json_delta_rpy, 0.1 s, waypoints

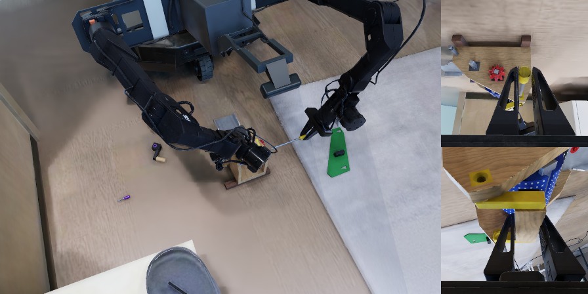R 303 -35 164, -32 35 -88, -94 1 34, 24. L 334 176 146, -1 -50 -87, 100 -2 0, 11. Camera 806 -337 1129, -47 20 -86, 39 92 0

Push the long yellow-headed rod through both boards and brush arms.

{"right": {"position": {"x": -0.7, "y": 3.9, "z": -5.8}, "rotation": {"roll": -0.3, "pitch": 0.2, "yaw": 0.1}, "grip": 0.13}, "left": {"position": {"x": 0.0, "y": 0.5, "z": -0.2}, "rotation": {"roll": 0.0, "pitch": 0.0, "yaw": 0.1}, "grip": 0.00}}
